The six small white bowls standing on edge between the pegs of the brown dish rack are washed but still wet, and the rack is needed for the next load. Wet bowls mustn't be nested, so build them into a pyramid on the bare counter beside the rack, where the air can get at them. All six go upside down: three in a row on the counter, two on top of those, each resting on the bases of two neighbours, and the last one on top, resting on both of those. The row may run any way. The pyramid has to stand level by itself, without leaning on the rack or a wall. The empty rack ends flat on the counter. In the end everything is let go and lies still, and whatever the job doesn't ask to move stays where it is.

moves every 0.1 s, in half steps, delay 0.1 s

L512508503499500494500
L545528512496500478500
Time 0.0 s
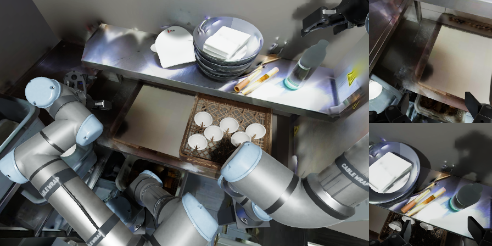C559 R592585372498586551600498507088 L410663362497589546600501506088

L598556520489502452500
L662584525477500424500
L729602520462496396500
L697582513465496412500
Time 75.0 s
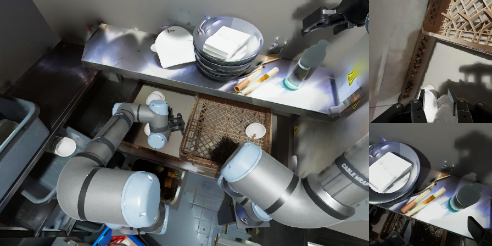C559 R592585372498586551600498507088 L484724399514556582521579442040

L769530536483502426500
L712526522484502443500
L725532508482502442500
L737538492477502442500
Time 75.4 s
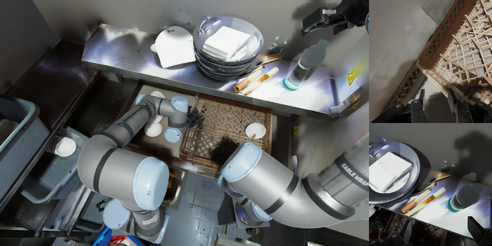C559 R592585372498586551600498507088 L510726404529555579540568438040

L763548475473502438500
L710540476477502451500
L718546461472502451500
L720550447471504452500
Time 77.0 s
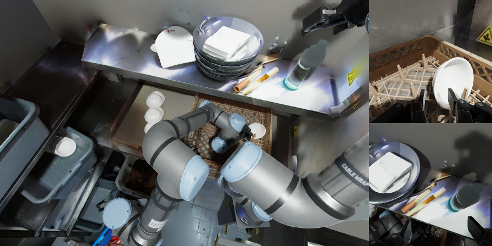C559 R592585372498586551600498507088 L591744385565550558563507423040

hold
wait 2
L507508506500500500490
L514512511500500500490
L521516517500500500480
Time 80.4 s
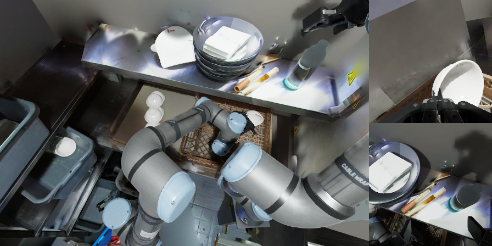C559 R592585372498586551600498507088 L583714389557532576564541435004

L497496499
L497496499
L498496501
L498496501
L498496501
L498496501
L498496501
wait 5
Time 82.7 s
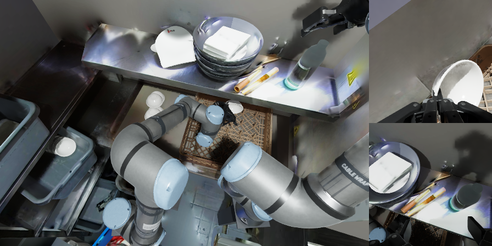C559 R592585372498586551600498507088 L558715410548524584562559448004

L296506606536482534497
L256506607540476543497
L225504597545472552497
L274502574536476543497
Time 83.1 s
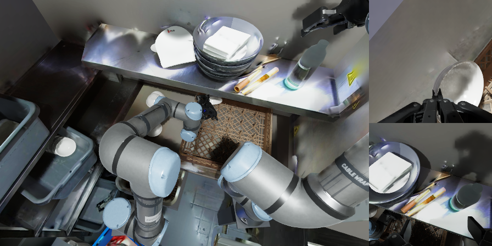C559 R592585372498586551600498507088 L531716425537516591555576464004

L243500564537472551497
L226500548538468557497
L281498533529474546497
L263498519529470553497
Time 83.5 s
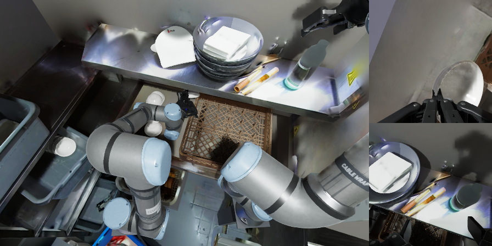C559 R592585372498586551600498507088 L504716433526508596543588481004

L265496503528470555497
L260496492527468558497
L275494483525468557497
L308494478521472550497
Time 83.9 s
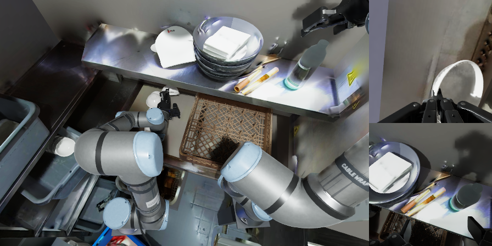C559 R592585372498586551600498507088 L471716435511499599520598499004

L357494479515478537497
L408496484509484524497
L448498489505490515497
L473498495503496507497
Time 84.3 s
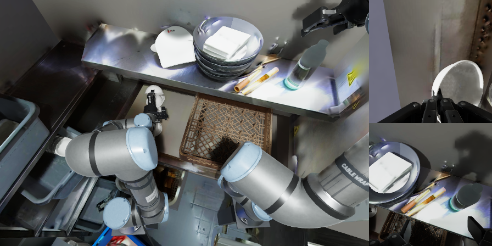C559 R592585372498586551600498507088 L452715432501493600503600507004

L488498497
L493498499
hold
hold
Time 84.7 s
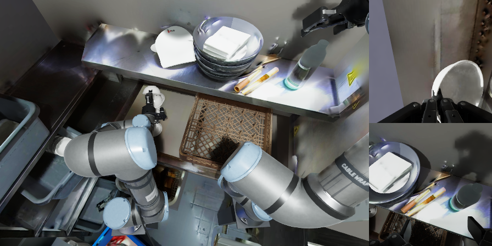C559 R592585372498586551600498507088 L450715432500492600500600508004

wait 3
L500512500
L500524500
L500532500
L500540500
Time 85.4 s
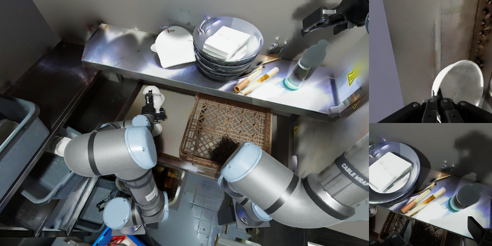C559 R592585372498586551600498507088 L450716432500492600500600508004

L500542500
L500538500
L500536500
L502528499
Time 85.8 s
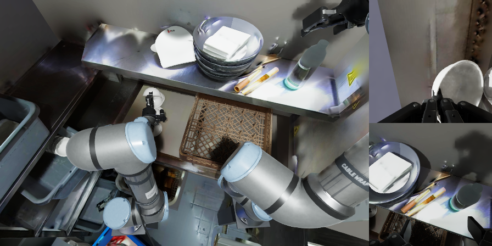C559 R592585372498586551600498507088 L450720432500492600500600508004

L502522499
L502518499482500500516
L501518497467500500516
L500522496452500501530
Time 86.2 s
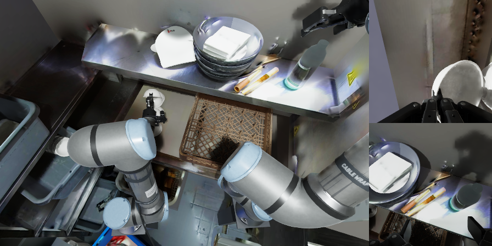C559 R592585372498586551600498507088 L450723432500494600500600506004

L500522491443500501530
L500530487438500500539
L500530487436500501527
L500534482436498500533
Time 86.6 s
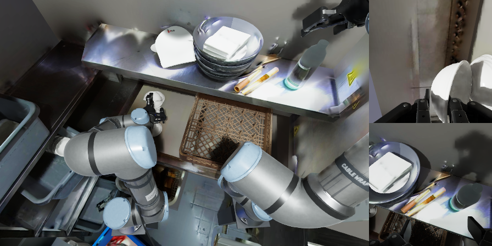C559 R592585372498586551600498507088 L450726431500516599500599484030

L500536482434498500525
L501540479434498500530
L501542479434500500522
L502542472450500502517
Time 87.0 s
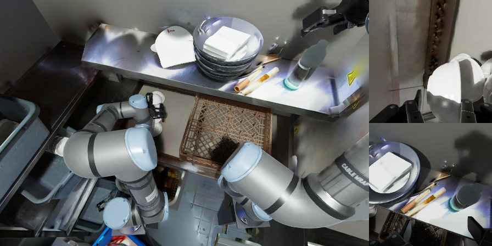C559 R592585372498586551600498507088 L450730429500542591500591458055

L502538468465500501510
L502530472480500500506
L502524471489500501500
L502522471
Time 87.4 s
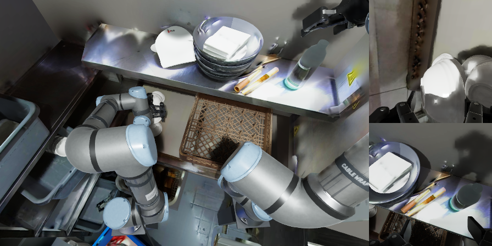C559 R592585372498586551600498507088 L450734426500556583500583444069

L500518467
L499512465
L498508463
L500506462
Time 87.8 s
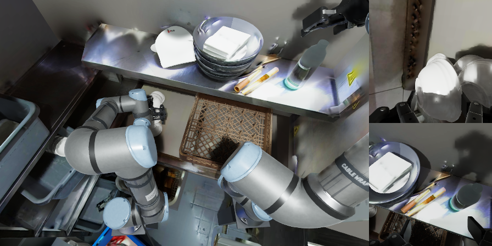C559 R592585372498586551600498507088 L450737422500558582500582442069

L501504460
L501502460
L506472451
L508444443
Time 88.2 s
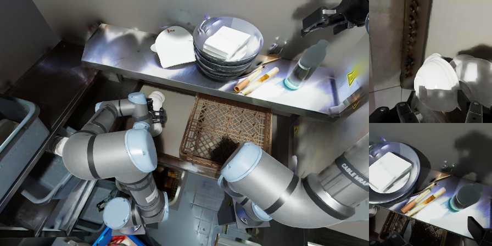C559 R592585372498586551600498507088 L450737418500558582500582442069

L521420432
L531406426
L542400420
L547398418
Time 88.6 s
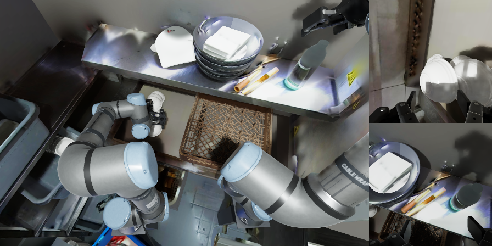C559 R592585372498586551600498507088 L452728411500557582500582443069

L536422436
L526448457
L515470475
L507486488
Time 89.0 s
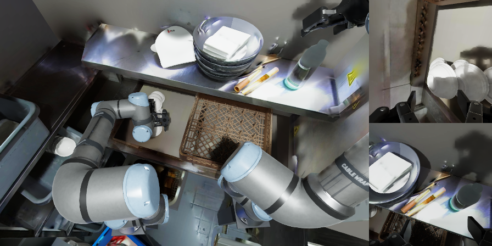C559 R592585372498586551600498507088 L456719403500558582500582442069

L504492494
L503496496
hold
hold
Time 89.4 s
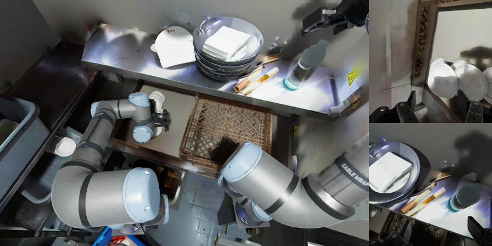C559 R592585372498586551600498507088 L457717402500558582500582442069

hold
hold
hold
hold
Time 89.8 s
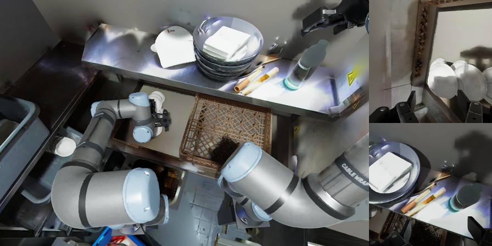C559 R592585372498586551600498507088 L457717402500558582500582442069

hold
hold
hold
hold
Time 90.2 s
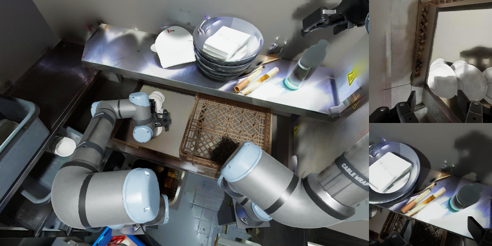C559 R592585372498586551600498507088 L457717401500558582500582442069

hold
hold
hold
hold
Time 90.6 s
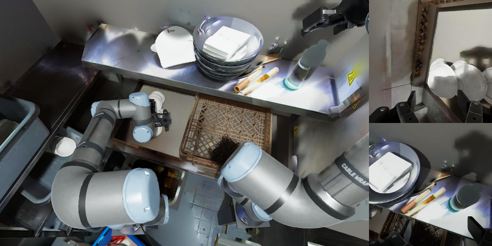C559 R592585372498586551600498507088 L457717401500558582500582442069

done
